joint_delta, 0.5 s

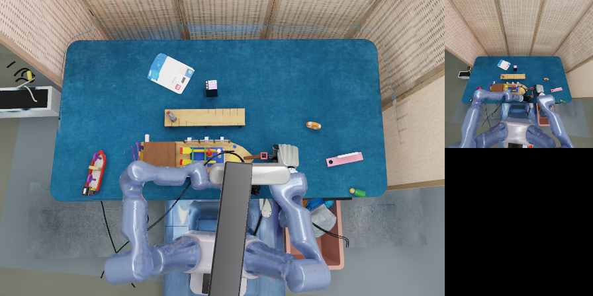R joints 83 -110 -42 -107 7 97 13, 375 -192 37, -3 50 -87, 100 7 1, 11, tips -31 88 127, -29 123 128, -28 83 92, -42 84 79, -72 98 93. L joints -79 -103 -28 -84 94 -20 196, 281 -146 130, 32 -91 25, 2 -26 -97, 12, tips 16 86 121, 13 122 122, 15 85 84, 29 85 71, 58 99 87. Camera 167 9 1422, 17 1 -99, 6 -100 0

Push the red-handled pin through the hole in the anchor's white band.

R509483505507496511489489t500500500i500500500l500500500 L500500500500500500500488t500500500
